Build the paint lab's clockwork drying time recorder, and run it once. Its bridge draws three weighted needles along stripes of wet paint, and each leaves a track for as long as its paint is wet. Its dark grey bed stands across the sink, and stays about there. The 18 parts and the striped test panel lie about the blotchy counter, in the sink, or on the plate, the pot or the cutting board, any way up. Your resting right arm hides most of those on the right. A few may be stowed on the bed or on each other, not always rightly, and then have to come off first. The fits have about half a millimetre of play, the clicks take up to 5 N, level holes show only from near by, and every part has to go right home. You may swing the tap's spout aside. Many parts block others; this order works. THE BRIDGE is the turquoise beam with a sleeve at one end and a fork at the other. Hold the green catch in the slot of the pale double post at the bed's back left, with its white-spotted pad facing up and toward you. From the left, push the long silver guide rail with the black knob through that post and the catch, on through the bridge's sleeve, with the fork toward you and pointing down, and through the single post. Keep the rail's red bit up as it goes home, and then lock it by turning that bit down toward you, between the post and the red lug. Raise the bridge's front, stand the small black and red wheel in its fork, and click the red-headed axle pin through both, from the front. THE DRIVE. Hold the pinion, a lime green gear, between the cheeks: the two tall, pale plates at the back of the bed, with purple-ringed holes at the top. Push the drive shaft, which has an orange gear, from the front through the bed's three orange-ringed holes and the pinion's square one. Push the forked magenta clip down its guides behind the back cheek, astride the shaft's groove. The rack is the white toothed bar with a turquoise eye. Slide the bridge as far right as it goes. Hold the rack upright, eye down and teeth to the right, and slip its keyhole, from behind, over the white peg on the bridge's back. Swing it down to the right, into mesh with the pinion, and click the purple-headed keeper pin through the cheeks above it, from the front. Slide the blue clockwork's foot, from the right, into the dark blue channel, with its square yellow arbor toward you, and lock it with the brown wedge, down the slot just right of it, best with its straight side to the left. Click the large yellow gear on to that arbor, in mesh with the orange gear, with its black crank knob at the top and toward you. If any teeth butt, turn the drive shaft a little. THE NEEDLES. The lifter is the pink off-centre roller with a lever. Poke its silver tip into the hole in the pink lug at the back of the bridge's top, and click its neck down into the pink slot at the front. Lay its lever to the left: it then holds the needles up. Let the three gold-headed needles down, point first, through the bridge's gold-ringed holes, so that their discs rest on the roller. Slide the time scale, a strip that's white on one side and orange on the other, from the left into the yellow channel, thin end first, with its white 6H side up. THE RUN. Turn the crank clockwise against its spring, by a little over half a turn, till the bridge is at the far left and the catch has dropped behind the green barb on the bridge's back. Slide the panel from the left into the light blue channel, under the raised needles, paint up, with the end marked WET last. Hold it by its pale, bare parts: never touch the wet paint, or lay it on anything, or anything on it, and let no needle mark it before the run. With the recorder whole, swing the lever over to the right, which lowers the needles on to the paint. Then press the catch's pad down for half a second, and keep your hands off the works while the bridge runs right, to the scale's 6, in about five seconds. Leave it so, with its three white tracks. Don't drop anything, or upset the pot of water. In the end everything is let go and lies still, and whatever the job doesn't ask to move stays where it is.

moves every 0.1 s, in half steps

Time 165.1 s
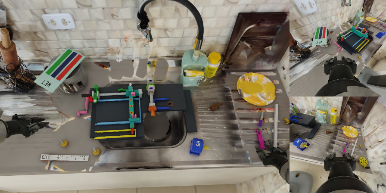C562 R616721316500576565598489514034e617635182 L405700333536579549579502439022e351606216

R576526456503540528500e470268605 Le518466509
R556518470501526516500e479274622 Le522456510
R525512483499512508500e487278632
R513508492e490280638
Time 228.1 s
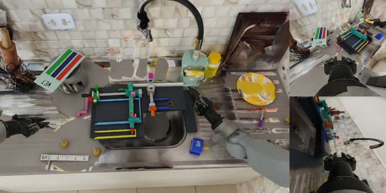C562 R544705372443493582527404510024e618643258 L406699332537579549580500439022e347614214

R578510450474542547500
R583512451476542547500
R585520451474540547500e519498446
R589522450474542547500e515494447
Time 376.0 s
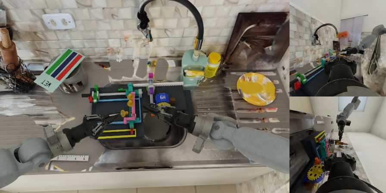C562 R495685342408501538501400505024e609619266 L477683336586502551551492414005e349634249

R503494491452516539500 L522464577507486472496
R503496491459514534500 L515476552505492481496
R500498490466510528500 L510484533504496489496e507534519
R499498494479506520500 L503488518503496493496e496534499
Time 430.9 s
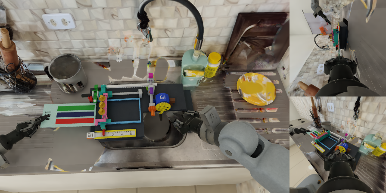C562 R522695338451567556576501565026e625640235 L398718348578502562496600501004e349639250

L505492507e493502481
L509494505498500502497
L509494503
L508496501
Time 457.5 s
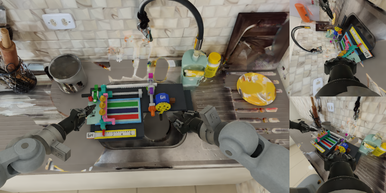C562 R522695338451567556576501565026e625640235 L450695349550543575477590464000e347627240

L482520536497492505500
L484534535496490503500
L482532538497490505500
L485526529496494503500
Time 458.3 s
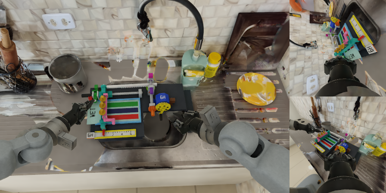C562 R522695338451567556576501565026e625640235 L446704358542548577477588458000e352624251

L494510513498498500500
L494510511
L496508511500498500500
L495508509500496502500
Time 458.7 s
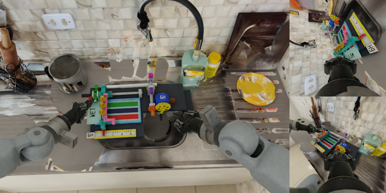C562 R522695338451567556576501565026e625640235 L446707360540549577477587457000e353624253

L495508509
L497502507
L497500505
hold
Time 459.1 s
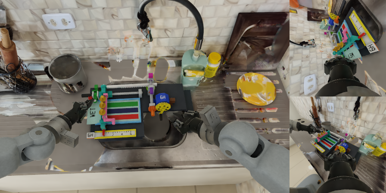C562 R522695338451567556576501565026e625640235 L445707361539549578477587457000e353624254

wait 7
L500508502
L500518502
L498524500
L498526500498500500500
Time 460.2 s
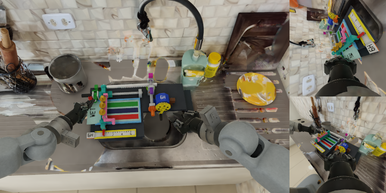C562 R522695338451567556576501565026e625640235 L446710361540549578477587457000e354625256

L498522500
L498518500
L498516498
L498516498
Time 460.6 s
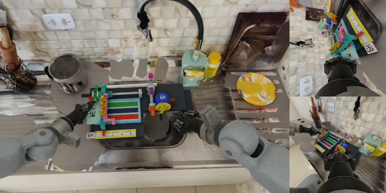C562 R522695338451567556576501565026e625640235 L446713361540549578477587457000e355626257

L498516498
L495520497
L495516497
L495512497
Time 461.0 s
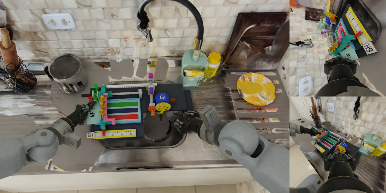C562 R522695338451567556576501565026e625640235 L446714361540549578477587457000e355626258

L495508497
L498508498
L498506498
hold
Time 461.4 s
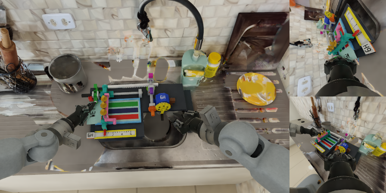C562 R522695338451567556576501565026e625640235 L445716361540550577477587456000e355626258

L498490500
L500480500
L502460500
L502450500
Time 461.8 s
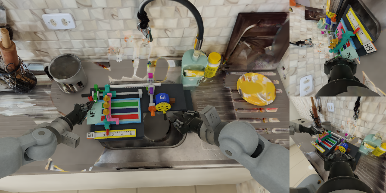C562 R522695338451567556576501565026e625640235 L445711361539550577476586456000e354625256

L504454501
L506466499
L506482497
L504490499e502490500
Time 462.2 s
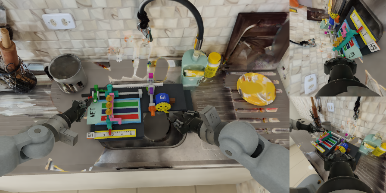C562 R522695338451567556576501565026e625640235 L445706361539550577477587456000e353623253

L504494499
L504496499
L504498499
L506498499
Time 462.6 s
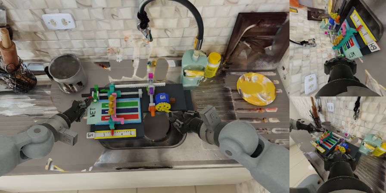C562 R522695338451567556576501565026e625640235 L445706361539550577477587456000e354622253

L504498499
hold
L496490487500500500540
L489482473500500500540
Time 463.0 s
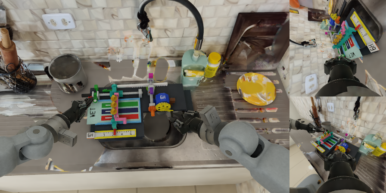C562 R522695338451567556576501565026e625640235 L445704359539550577477587456017e352622251

L475476460500500500532
L465472449500500500513
L472476456
L470482457
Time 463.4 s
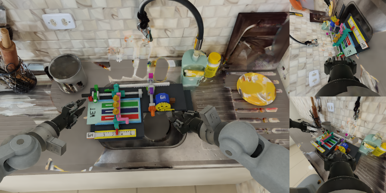C562 R522695338451567556576501565026e625640235 L438699351539550577476587456039e346628235

L458482455
L458484459
L458480459
L456482457
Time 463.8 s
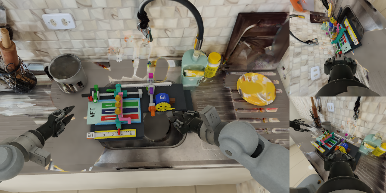C562 R522695338451567556576501565026e625640235 L428697341539551577476586456039e342647215

L461480464
L478482481
L481488483
L478492479
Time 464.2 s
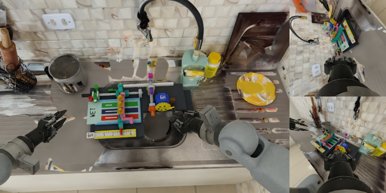C562 R522695338451567556576501565026e625640235 L423694336540550577476587456039e346664202

L478492481
L481492487
L486494488
L488496490
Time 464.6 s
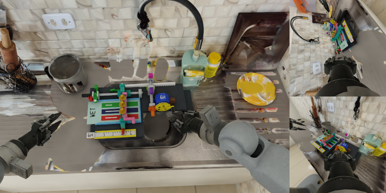C562 R522695338451567556576501565026e625640235 L420693334540550577477587456039e348670197

L493498493
L493498495
L491498494
L488498492
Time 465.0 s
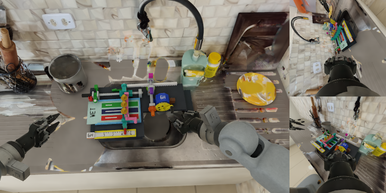C562 R522695338451567556576501565026e625640235 L419692332540550577477587456039e349672195

L488498492
L493498495
hold
hold
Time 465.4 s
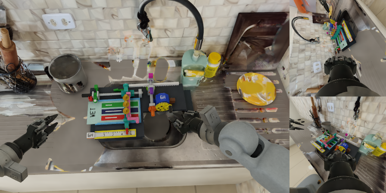C562 R522695338451567556576501565026e625640235 L418692331539550577477587456039e350673193

hold
hold
hold
hold
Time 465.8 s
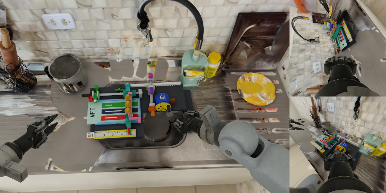C562 R522695338451567556576501565026e625640235 L418692331539550577477587456039e350673193

hold
hold
hold
hold
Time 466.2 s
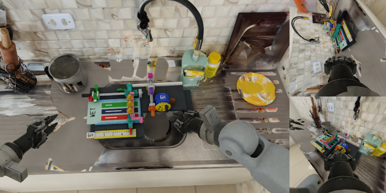C562 R522695338451567556576501565026e625640235 L418692331539550577477587456039e350673193

hold
hold
hold
hold
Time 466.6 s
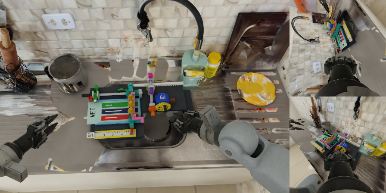C562 R522695338451567556576501565026e625640235 L418692331539550577477587456039e350673193

hold
hold
hold
hold
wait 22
done
